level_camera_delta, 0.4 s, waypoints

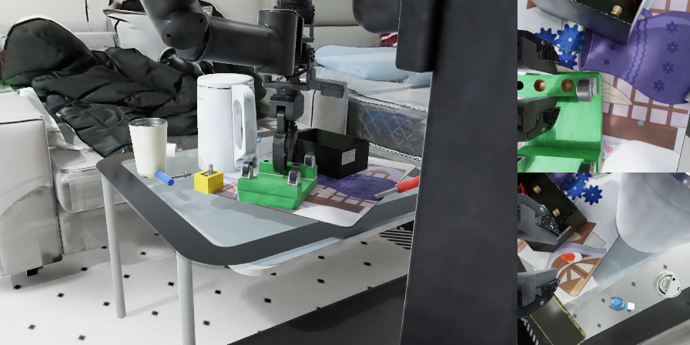R 90 269 1264, 0 100 0, -4 0 100, 37. L 61 345 1030, 0 100 -1, -36 -1 -93, 30. Camera 387, 0 33 94, 100 0 0

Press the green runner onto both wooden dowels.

R500500500501500499501 L501505500500501499470
